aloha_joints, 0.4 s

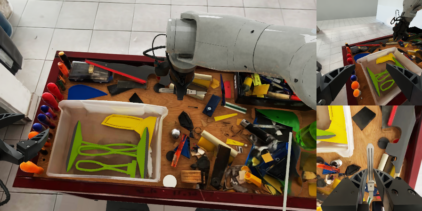R joints 20 -96 -49 -66 77 41 48, 457 34 84, 0 0 -100, 100 -1 0, 15. L joints 131 -62 -166 -129 -16 50 -83, 257 399 222, 72 -35 -60, -41 -91 3, 90. Camera 87 79 745, 42 4 -90, 8 -100 0
[2.291, -1.082, -2.892, -2.252, -0.283, 0.880, -1.442, 1.00, 0.354, -1.675, -0.860, -1.148, 1.343, 0.709, 0.837, 0.17]

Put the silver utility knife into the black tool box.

[2.291, -1.082, -2.892, -2.252, -0.283, 0.880, -1.442, 1.00, 0.430, -1.668, -0.895, -1.176, 1.381, 0.679, 0.869, 0.00]
